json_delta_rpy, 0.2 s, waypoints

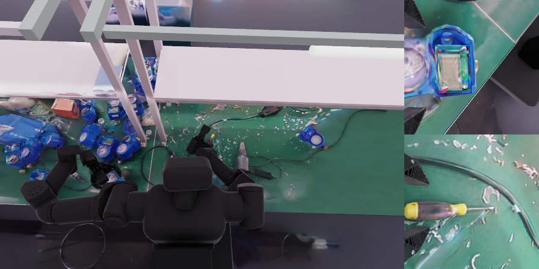R 501 -92 21, 48 -30 -82, -53 -85 0, 63. L 199 450 89, -24 -21 -95, -64 77 0, 108. Camera -130 -44 1355, 46 -1 -89, 2 -100 2

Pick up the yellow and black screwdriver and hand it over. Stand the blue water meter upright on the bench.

{"right": {"position": {"x": 3.1, "y": -3.0, "z": -3.6}, "rotation": {"roll": -0.2, "pitch": -0.1, "yaw": 0.2}, "grip": 0.57}, "left": {"position": {"x": -1.1, "y": -1.0, "z": -5.0}, "rotation": {"roll": 0.0, "pitch": 0.1, "yaw": 0.2}}}
